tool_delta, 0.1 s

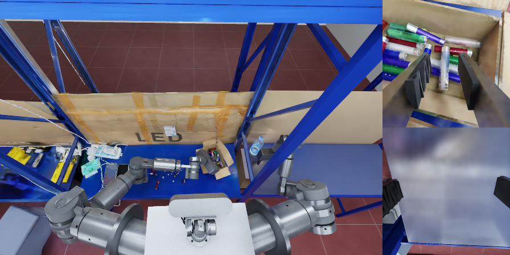R 535 1224 561, -1 100 -2, 100 1 7, 96. L 183 1230 559, 51 81 29, 50 0 -86, 27. Camera 1299, 1 82 57, 100 -1 0

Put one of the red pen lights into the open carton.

L508500489500500500501
